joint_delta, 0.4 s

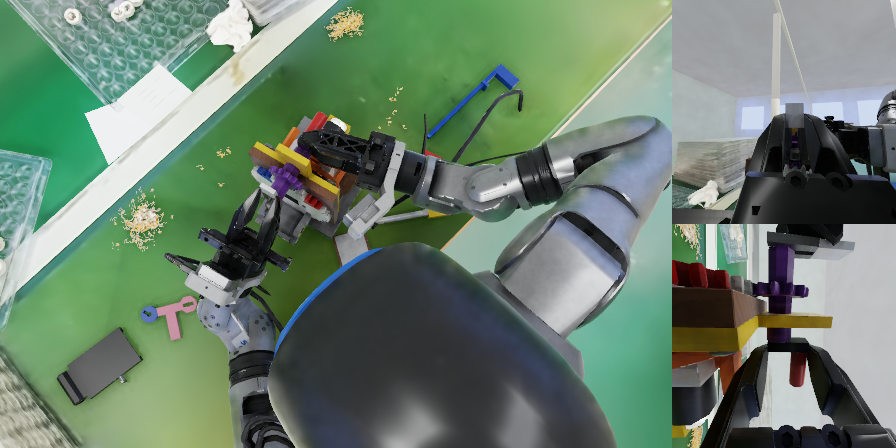R joints -10 -65 55 -31 -43 27 -34, 259 -109 189, 88 48 4, -5 1 100, 34. L joints -24 12 -32 31 -57 -49 -68, 241 -22 209, 21 -74 64, -96 -28 -2, 17. Camera 91 14 765, 14 -13 -98, -69 -72 0

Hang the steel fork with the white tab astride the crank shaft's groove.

R498502505499497495503466 L490473516572469479432483
